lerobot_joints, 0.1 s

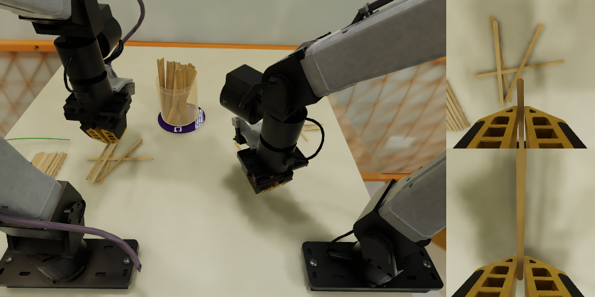R joints 47 80 37 -45 1 24, 142 -81 32, 5 2 -100, 40 -92 0, 4. L joints -5 81 50 -61 1 1, 215 213 82, -2 0 -100, -10 -100 0, 4. Camera -165 7 454, 69 -2 -72, 0 -100 3
{"right_j1.pos": 47.1, "right_j2.pos": 79.5, "right_j3.pos": 37.3, "right_j4.pos": -45.0, "right_j5.pos": 1.5, "right_j6.pos": 23.6, "right_grip.pos": 4, "left_j1.pos": -4.6, "left_j2.pos": 80.7, "left_j3.pos": 50.5, "left_j4.pos": -61.0, "left_j5.pos": 0.6, "left_j6.pos": 1.3, "left_grip.pos": 5}

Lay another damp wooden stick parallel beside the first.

{"right_j1.pos": 47.3, "right_j2.pos": 79.6, "right_j3.pos": 37.0, "right_j4.pos": -44.8, "right_j5.pos": 1.6, "right_j6.pos": 23.7, "right_grip.pos": 1, "left_j1.pos": -4.6, "left_j2.pos": 80.7, "left_j3.pos": 50.5, "left_j4.pos": -61.0, "left_j5.pos": 0.6, "left_j6.pos": 1.3, "left_grip.pos": 2}
